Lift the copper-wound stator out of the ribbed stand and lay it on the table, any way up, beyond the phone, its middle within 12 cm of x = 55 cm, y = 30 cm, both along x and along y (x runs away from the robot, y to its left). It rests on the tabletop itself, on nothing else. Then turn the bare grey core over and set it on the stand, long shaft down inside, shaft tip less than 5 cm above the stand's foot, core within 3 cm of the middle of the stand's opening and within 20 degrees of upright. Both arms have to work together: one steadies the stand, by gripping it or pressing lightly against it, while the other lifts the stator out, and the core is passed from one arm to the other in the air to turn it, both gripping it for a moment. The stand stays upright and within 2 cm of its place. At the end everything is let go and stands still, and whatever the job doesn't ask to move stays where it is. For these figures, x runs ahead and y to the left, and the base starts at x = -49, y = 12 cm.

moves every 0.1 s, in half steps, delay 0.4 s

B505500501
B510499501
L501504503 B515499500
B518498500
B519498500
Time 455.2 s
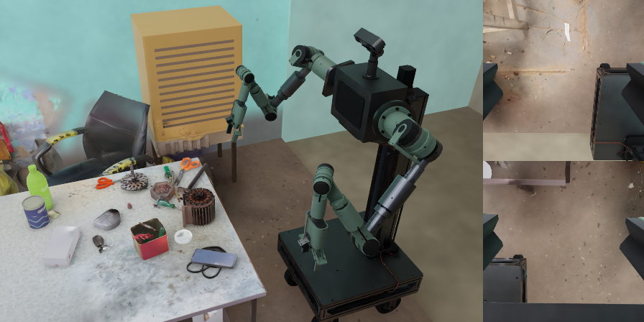C533 R489801751473596490466500594077e542783789 L566798537498600499466500594077e614774537 E500539

B519497500
B519497500
B519497500
B519497500
B519497500
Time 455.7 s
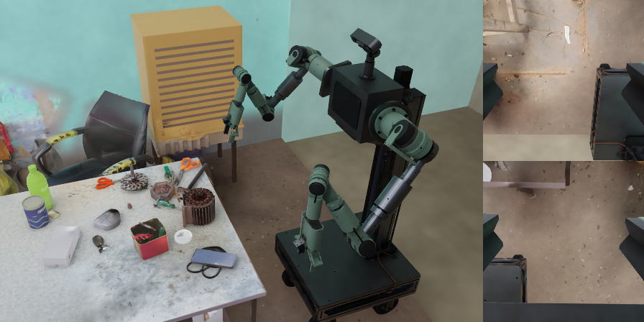C533 R485801749473596490466500594077e538783787 L562798535498600499465500594077e610774536 E500539

B519497500
B519497500
B519497500
B519497500
B519497500
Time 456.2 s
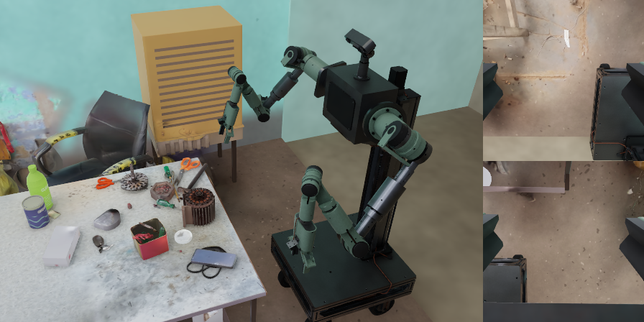C533 R479801748473596490466500594077e532783786 L556798534498600499465500594077e604774534 E500539

B519496500
B519496500
B520496500
B520497500
B520497500
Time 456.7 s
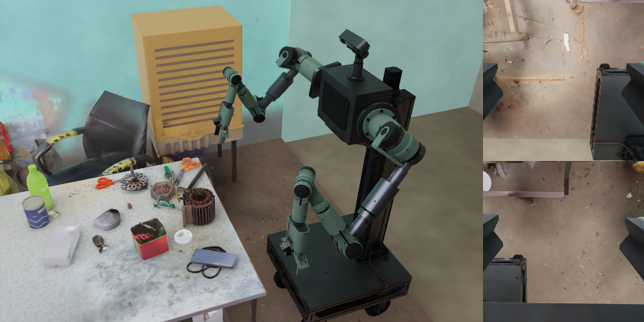C533 R473801746473596490466500594077e526783784 L550798532498600499465500594077e598774532 E500539

B519497500
B519497500
B519497500
B519497500
B519497500
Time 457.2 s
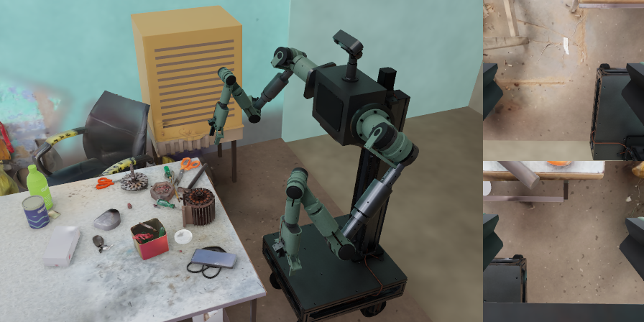C533 R467801745473596490466500594077e520783783 L544798531498600499465500594077e592774531 E500539

B519497500
B519497500
B519497500
B519497500
B519497500
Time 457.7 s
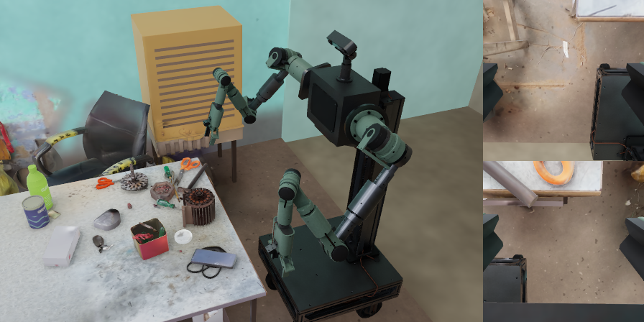C533 R461801743473596490466500594077e514783781 L538798529498600499465500594077e586774529 E500539

B519497500
B519497500
B519497501
B519496501
B519496500
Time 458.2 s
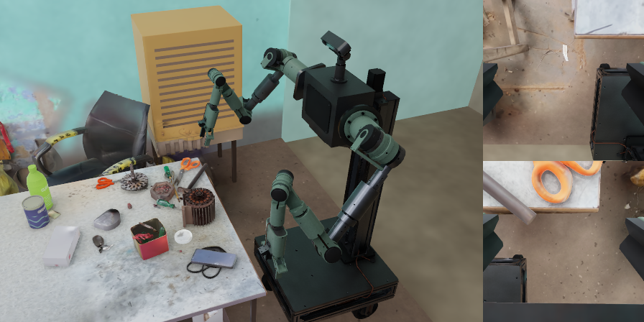C533 R455801741473596490466500594077e508783780 L532798528498600499465500594077e580774528 E500539

B519496500
B520497500
B520497500
B520497500
B519497500
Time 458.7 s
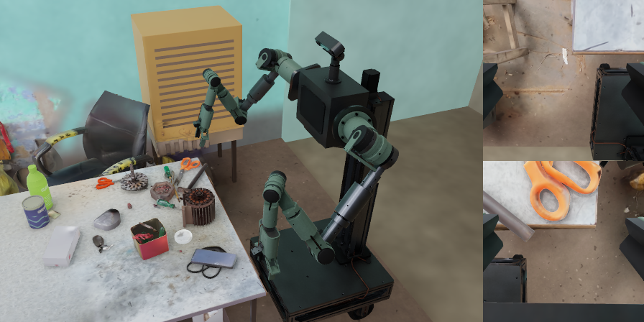C533 R449801740473596490466500594077e502783778 L526798526498600499465500594077e574774526 E500539

B519497500
B514497500
B509498500
B505498500
hold
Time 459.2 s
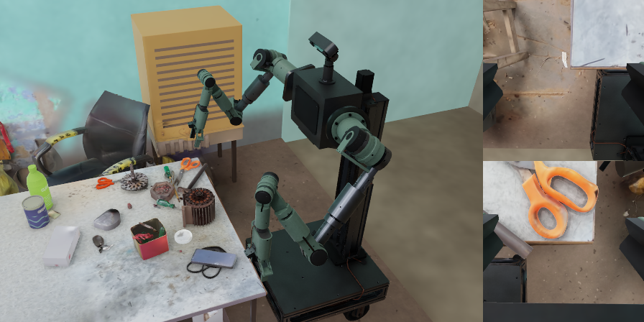C533 R443801738473596490466500594077e496783777 L520798525498600499465500594077e568774525 E500539

hold
hold
hold
L490500509500504500500e493498502
L463498538504514501500e473490509
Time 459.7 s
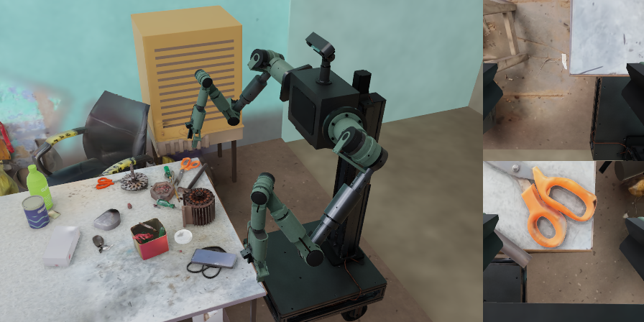C533 R440801738473596490466500594077e493783776 L517798524498600499465500594077e564774525 E500539

L429494578508526503500e448480520
L402488618508536501500e425466530
L390482651510544502500e407452540
L388476678510550502500e396440551
L399470695507552498500e390424562
L416466701505550498500e389408570
L432464697501544496500e398396576
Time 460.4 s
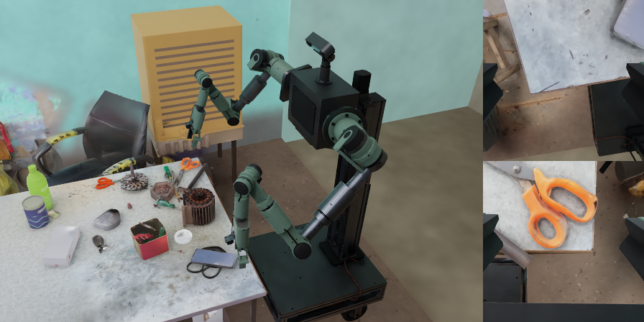C533 R440801737473596490466500594077e493783776 L501797544498600506487494599077e552768530 E500539

L448466683497536497500e406386583
L458468661494530498500e422382586
L463468638492522499500e438380588
L461470612490512503500e453384583
L457470589492506505500e468394576
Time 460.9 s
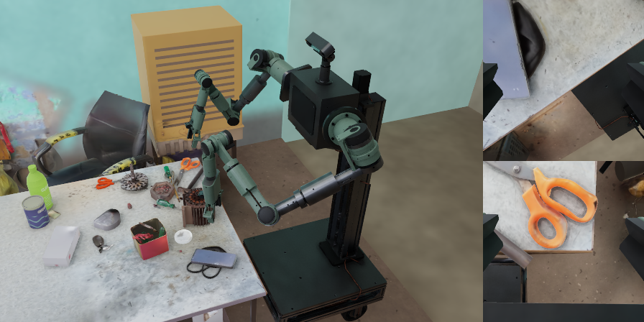C533 R440801737473596490466500594077e493783776 L478790596505599510530489595077e526746547 E500539

L458470568493502508500e481408570
L461472550495498509500e490426556
L467478533495498509500e495446543
L479486518496498505500e499468525
L493494508e498488510
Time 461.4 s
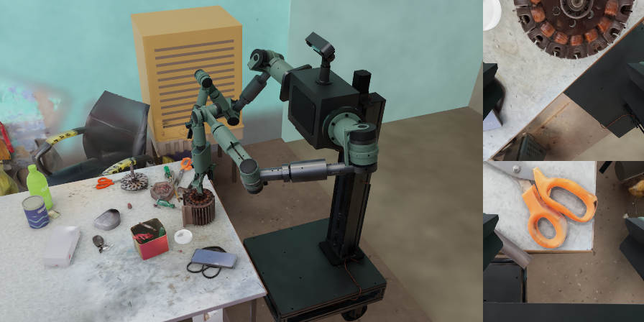C533 R440801738473596490466500594077e493783776 L467782628504600502543496590077e512717569 E500539

hold
hold
hold
hold
R498502493500496500500e498500499
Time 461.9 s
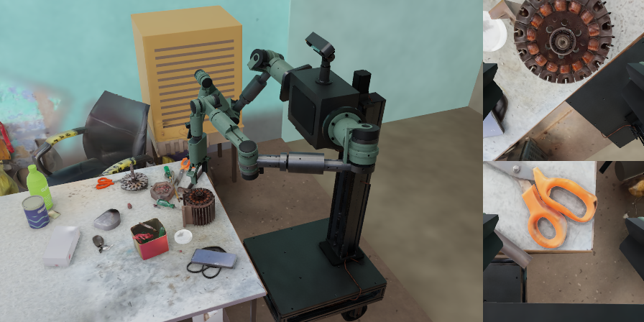C533 R440801738473596490466500594077e493783776 L461779634500600499542501591077e510706577 E500539

R494504475498484499500e493498495
R490506452497468497500e485496488
R486510427497456497500e477492481
R487510408494446498500e472490477
R490510392491436497500e468486476
R494510381488432498500e465484472
R499508374485430499500e464482470
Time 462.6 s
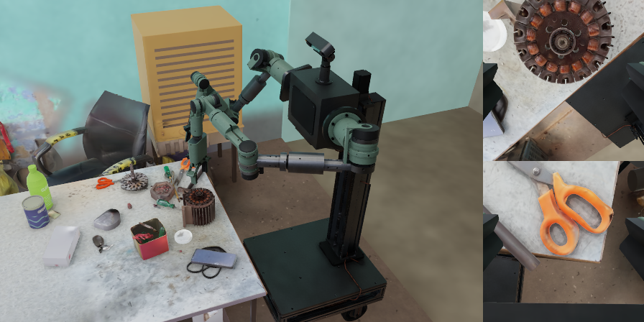C533 R439802730477596485450502587077e491783774 L461779634500600499542501591077e510706577 E500539

R504506372483430500500e460478469
R507502375480432501500e460476469
R509498382478436501500e462474469
R509496388476442502500e462474469
R505494400475450504500e467474473
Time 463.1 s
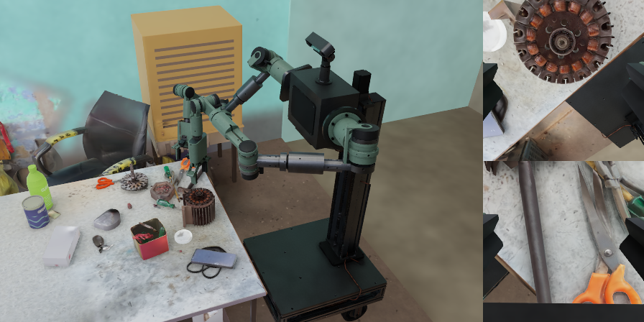C533 R437805699495594465408510538077e482778767 L461779634500600499542501591077e510706578 E500539

R502492411477458504500e469474474
R498490423479466505500e470476476
R495490437482472504500e475478480
R494492451484480503500e480482484
R493494466489486502500e487488489
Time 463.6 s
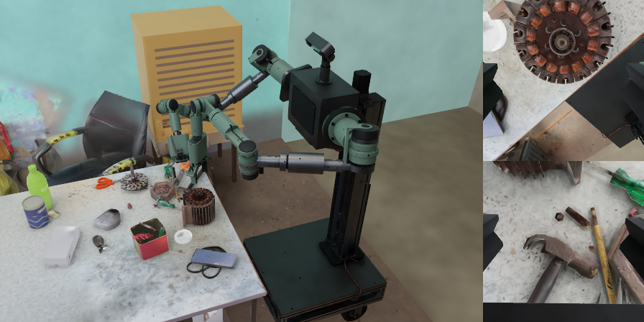C533 R440805669517584449402508480077e472772759 L461779634500600499542501591077e510706578 E500539

R494498481493492502500e492492493
R498498493e498498499
hold
hold
hold
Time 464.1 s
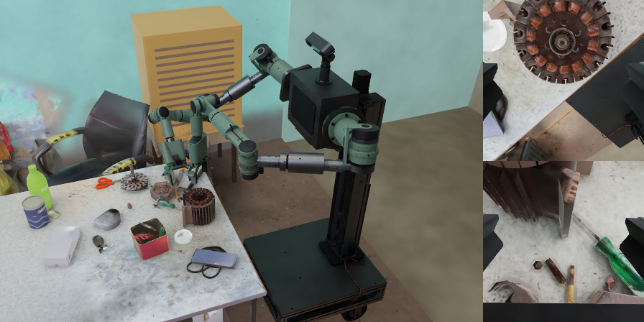C533 R438803656526577442409500459077e467767755 L461779634500600499542501591077e510706578 E500539

hold
R504526484500502500500e509508493
R516576455500506500500e526524482
R522584453e530526481
R515542478e515512488
R502506494
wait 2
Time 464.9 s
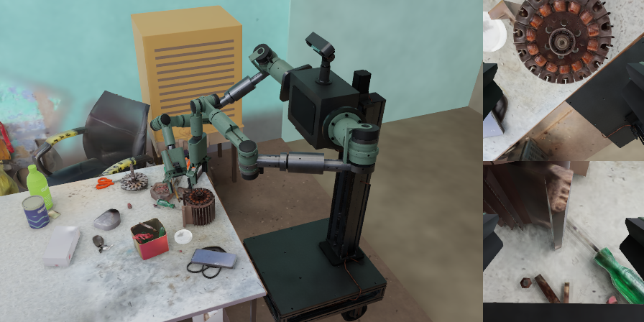C533 R440813649525577441408500461077e469769753 L461779634500600499542501591077e510706578 E500539

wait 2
L495544502e504524501
L485628505e510564514
L490642505e513570516
L499570502e507536505
L500514500
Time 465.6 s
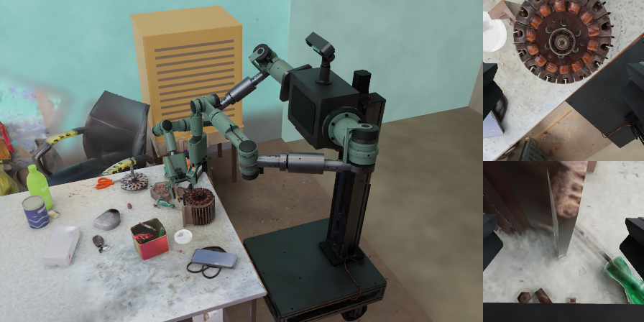C533 R441816648525577441408500461077e471770752 L461780635500600499542501591077e511707578 E500539

hold
hold
hold
R500502500500502500460 L500500500500500500460
R500500500500502500460 L500500500500500500460
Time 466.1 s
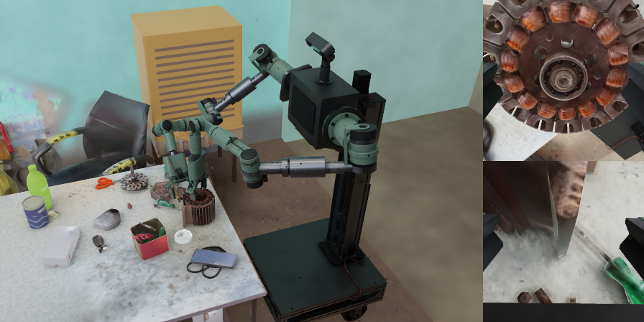C533 R441816648525577441408500461077e471770752 L459800635500600499542501591077e512716581 E500539

R502500501500500500460 L500500500500500500460
R500500500500500500460 L500500500500500500460
R500500500500500500471 L500500500500500500472
R500502500500502500484 L500500500500500500475
R500500500500502500487 L500500500502500501475
R502500501501500498487 L500500500500500500475
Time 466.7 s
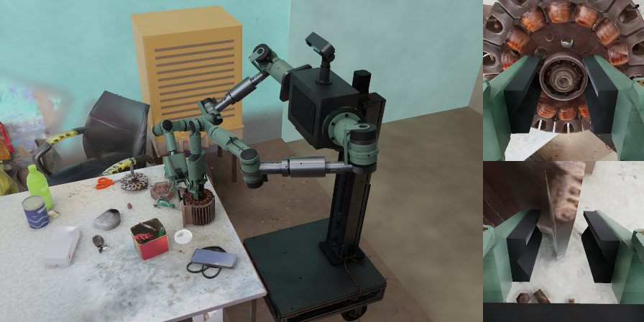C533 R441816647525577441408499461023e471770752 L459800635500600499542501591027e512716581 E500539

R500500500500500500487
hold
hold
hold
hold
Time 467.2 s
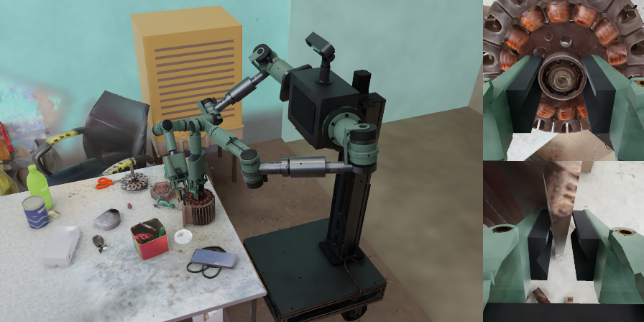C533 R440816648524577441408499461014e471770752 L459800635500600499542501591026e512716580 E500539

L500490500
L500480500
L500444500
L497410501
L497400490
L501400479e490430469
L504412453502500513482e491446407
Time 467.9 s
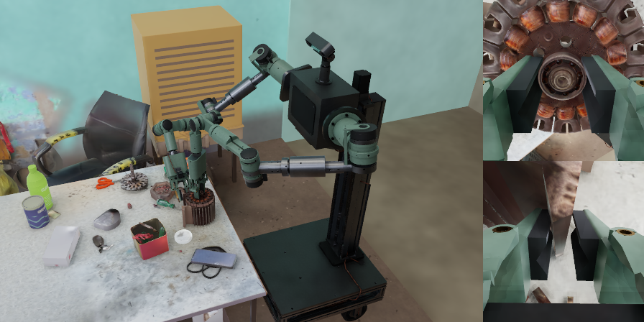C533 R440816648524577441408499461014e471771752 L460799635501600499542501591026e512716581 E500539

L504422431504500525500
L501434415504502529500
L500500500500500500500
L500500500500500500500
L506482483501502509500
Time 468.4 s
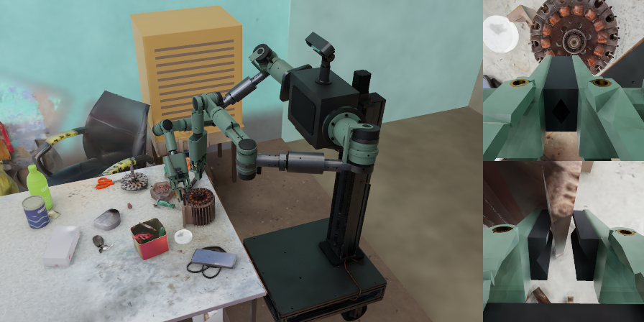C533 R440816648524577441408499461014e471771752 L460772629493600500542503591000e510700570 E500539

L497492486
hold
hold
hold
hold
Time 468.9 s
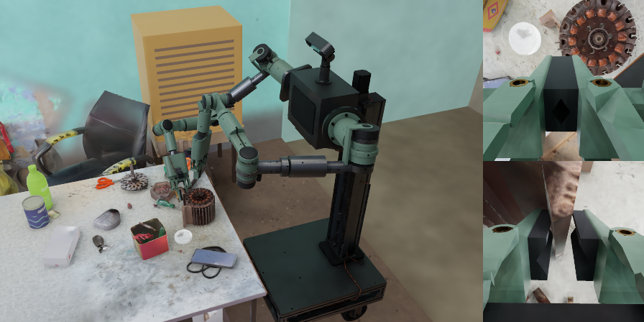C533 R440816648524577441408499462014e471771752 L460766622485599502542505591000e510698556 E500539

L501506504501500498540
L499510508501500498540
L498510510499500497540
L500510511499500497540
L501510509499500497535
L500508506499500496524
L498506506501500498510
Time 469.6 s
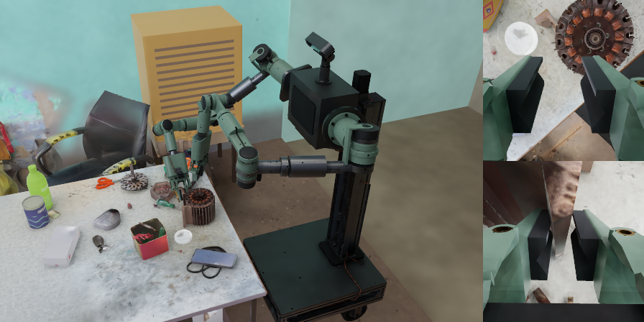C533 R440816648524577441408499462014e471771752 L460767623486599502542504591027e510699557 E500539

L499506504
L501506504501500498500
L501506504
L500504506
L499504504499500497500
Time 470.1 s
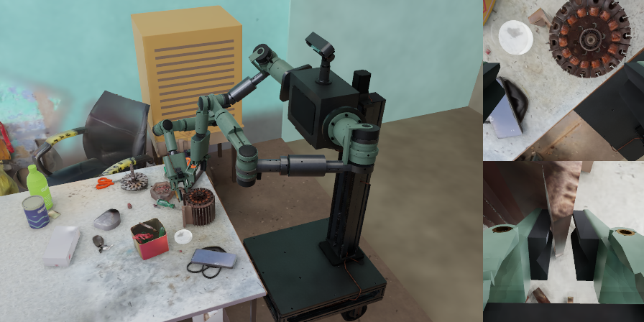C533 R440816648524577441408499462014e471771752 L460769625488599501542504591074e510699560 E500539

L499504504
L501504504
L501504503
L499504502
L499504504
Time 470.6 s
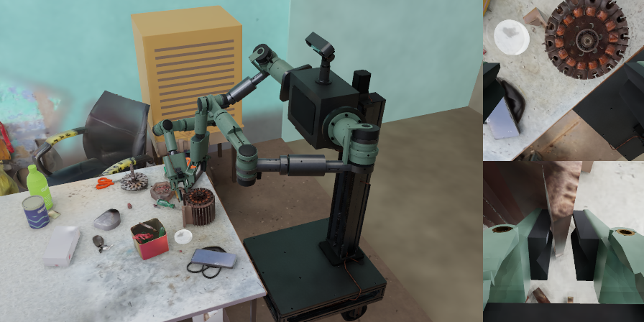C533 R440816648524577441408499462014e471771752 L460771627490599501542503591074e510700562 E500539

L499502504499500497500
L499504502
L501504503
L501504503
L499504502
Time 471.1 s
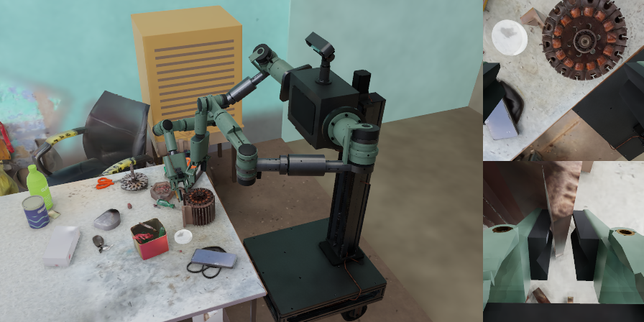C533 R440816648524577441408499462014e471771752 L460772627491600501542503590074e510700563 E500539

L499502504
hold
hold
hold
hold
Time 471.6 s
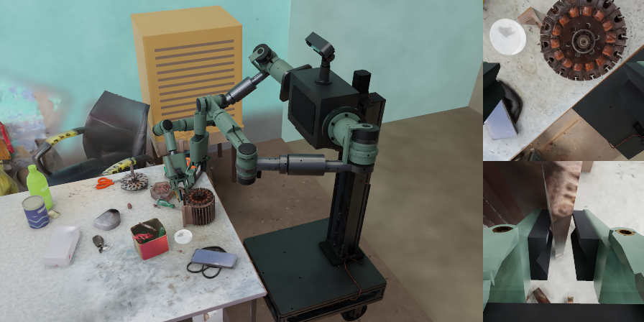C533 R440816648524577441408499462014e471771752 L460772628491600501543503590074e510701565 E500539

L498536510500500494500e500516519
L497614533500500487500e505548557
L499664544498500487500e510570583
L503632533497500490500e513558569
L505556517e507526532
L502510505
L500500500
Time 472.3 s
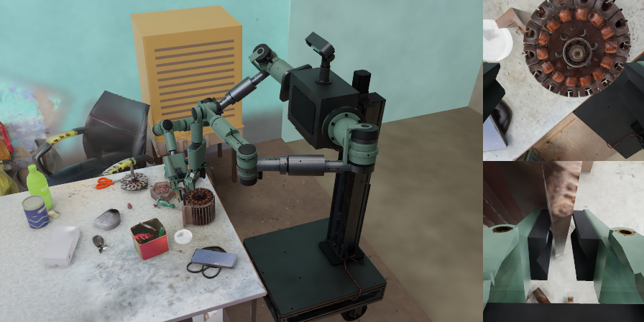C533 R440816648524577441408499461014e471771752 L458788632497600500543501590074e510706572 E500539

hold
hold
L499500497500500500480
L499500496500500500480
L499500497500500500485
L499500497500500500460
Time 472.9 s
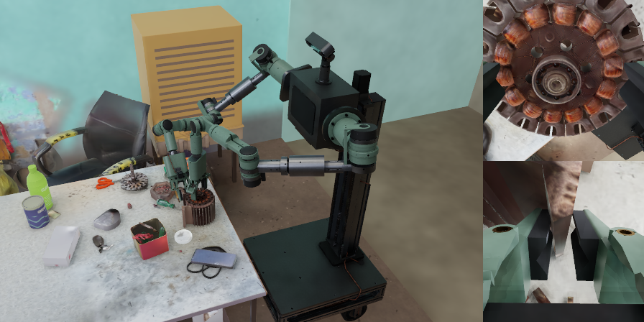C533 R440816648524577441408499461014e471771752 L459801636500600499543501590074e511713580 E500539

L500500500500500500460
L500500500500500500460
L500500500500500500474
L500500500500500500474
L500500500500500500474
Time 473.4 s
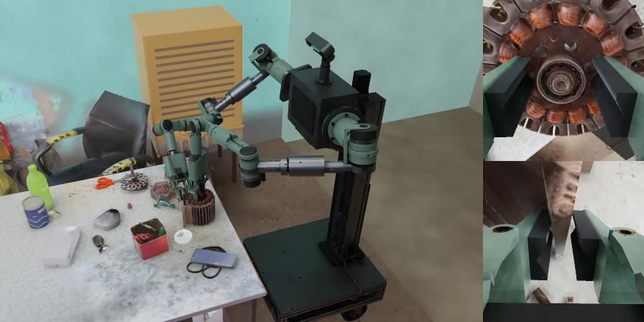C533 R440816648524577441408499461014e471771752 L459801635500600499543501590034e511713580 E500539

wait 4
L500490500
L500480500
L500446500
L498410499
L497398490
L501400481
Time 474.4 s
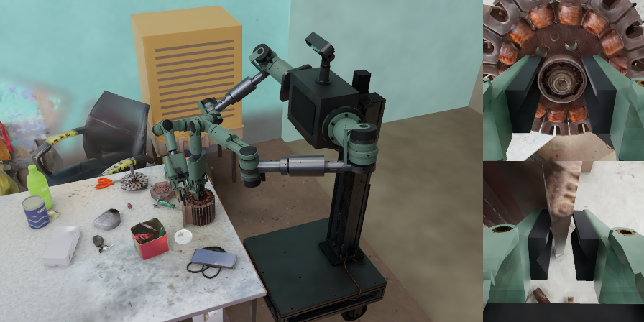C533 R440816648524577441408499461014e471771752 L459800635500600499543501590027e511713580 E500539

L504412455502500513490e495442413
L504420431504500525490e502450365
L502430413504500529490
L498436410506500532490
L498442418506500532490
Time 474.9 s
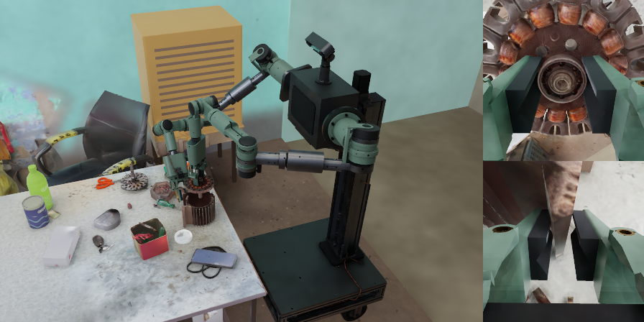C533 R440816648524577441408499462014e471771752 L460778632499600500543501590027e510700573 E500539

L496444424505500534490
L496468458501500520490
L496490488
hold
hold
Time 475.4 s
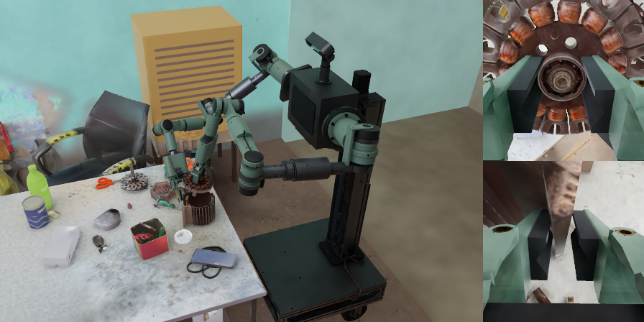C533 R440816648524577440408499462014e471771752 L462761611472596503541509591026e514692540 E500539

hold
hold
hold
hold
hold
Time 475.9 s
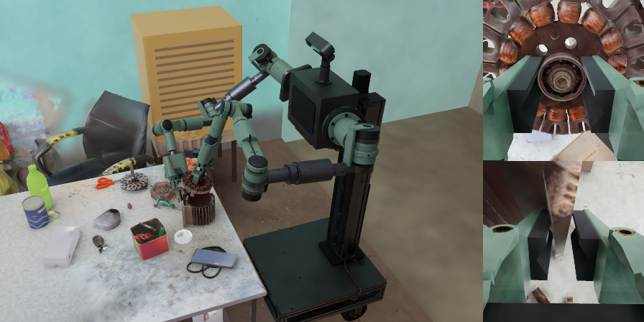C533 R440816648524577441408499461014e471771752 L462758607467594504541511591026e517692533 E500539

L497504501504498499490e502510494
L488510509514494503490e505532485
L476518513524486504490e509562476
L464524510534478506490e516590468
L455530501542470507490e530612458
L447532481547462506490e544626454
L442534453549454507490e560636452
L439538422548448509490e579636452
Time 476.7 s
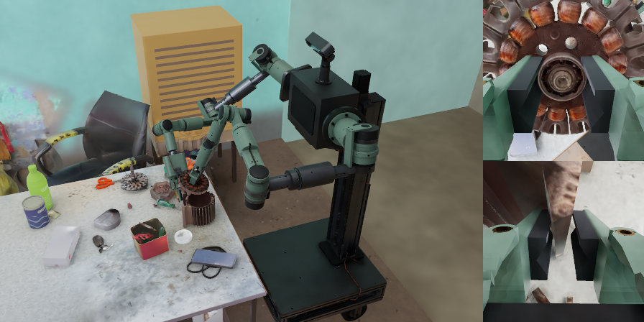C533 R440816648524577441408499461014e471771752 L458760609463592514533499594026e519702529 E500539

L444544390546444508490e596632454
L455548360542442509490e607622458
L470552338535442509490e613608465
L488554329527446508490e613590471
L505550336521452508490e606570477
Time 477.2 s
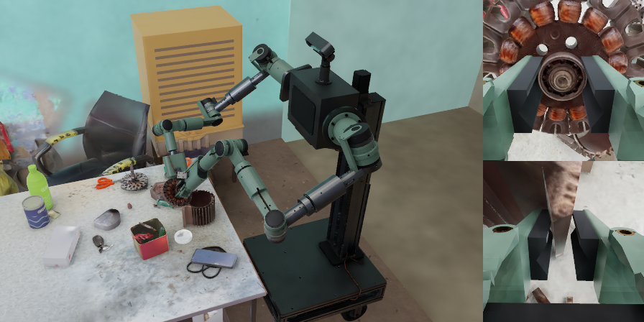C533 R440816648524577441408499461014e471771752 L442768597445577532493458590026e534735517 E500539

L514542356515460505490e592552482
L518532392509472503490e570536489
L514518439505484504490e543520494
L505506481503494503490e518508498
hold
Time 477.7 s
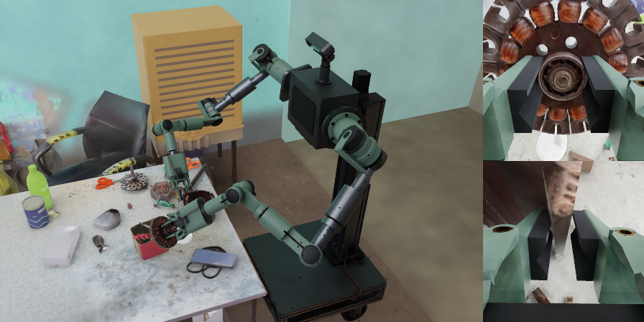C533 R440816648524577441408499461014e471771752 L437781554426565518458434563026e561759509 E500539

L499496504
L499496504
L499496504
hold
L496518501e503504503
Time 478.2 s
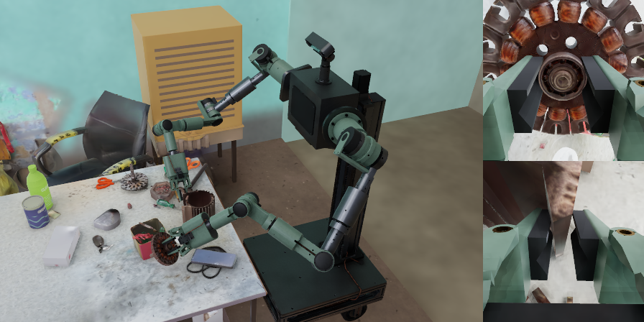C533 R440816648524577441408499461014e471771752 L439785542423563512452431555026e571764507 E500539

L490566498e516516510
L492616497e530530517
L502644501e539536523
L511634504e537534522
L514590503e524522515
L506534502e509508505
L499504502
L502504501
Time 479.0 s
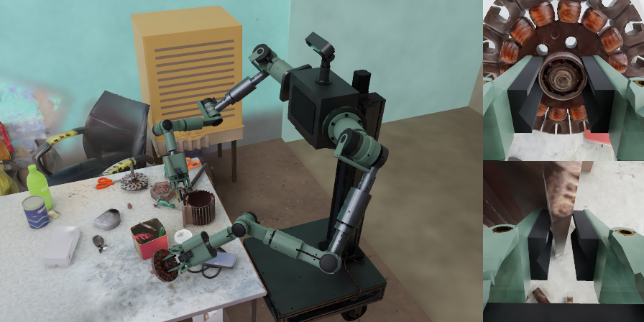C533 R440816648524577441408499461014e471771752 L437805541423562511453431555026e576769510 E500539

L503504499
L503504499
L502506501
L502504501
hold
L501502498499500497517
L500502500501500498517
L499502502500500500516
L502502501500500500506
hold
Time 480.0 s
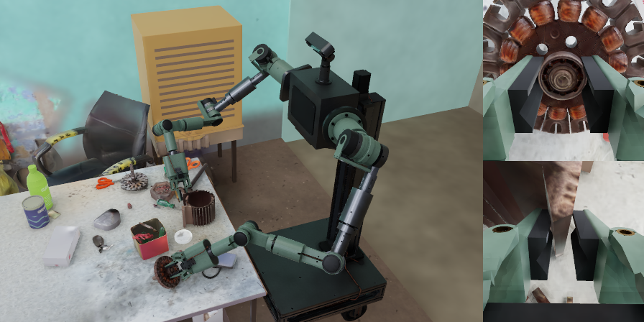C533 R440816648524577441408499461014e471771752 L438815542422562512454431555025e579771512 E500539

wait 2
L516486497500500500511
L532472495500500500511
L537456492500500500533
L537442492500500500527
L524424494500500500518
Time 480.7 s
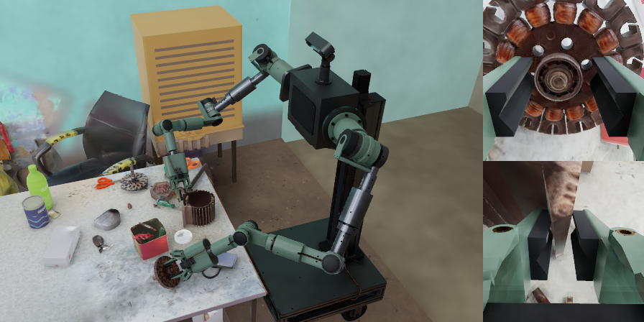C533 R440816648524577441408499461014e471771752 L438814543422561512454430555041e579771511 E500539

L514410497500500500505
L505406498
L503412499
L501450498
L498488499
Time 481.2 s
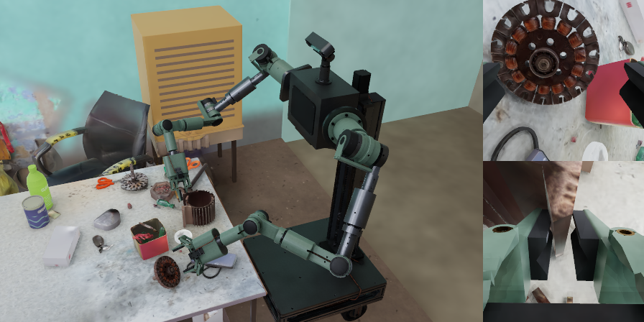C533 R440816648524577441408499461014e471771752 L447799541422562512454431555075e583767505 E500539

hold
hold
hold
R500500500500500500516
R500502500500500500516
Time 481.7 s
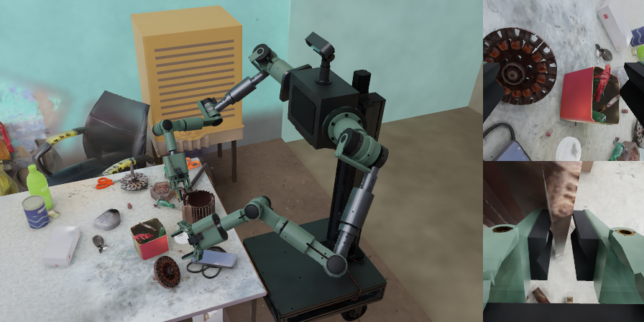C533 R440816648524577441408499461014e471771752 L447783541421561512455430555075e579761501 E500539

R500500500500500500515
R500500500501500498505
hold
hold
hold
R495486513500500500540
